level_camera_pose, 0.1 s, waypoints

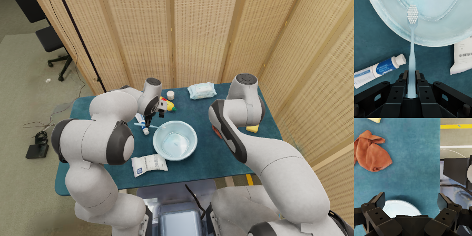R 228 805 481, 1 100 3, 4 3 -100, 85. L -186 975 605, -21 97 -10, -2 -11 -99, 11. Camera 1126, -1 83 55, 100 1 0
R557701370501600503504503400085 L453744401479597490498489401011

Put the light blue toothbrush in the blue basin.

L463738396473596489510492401000
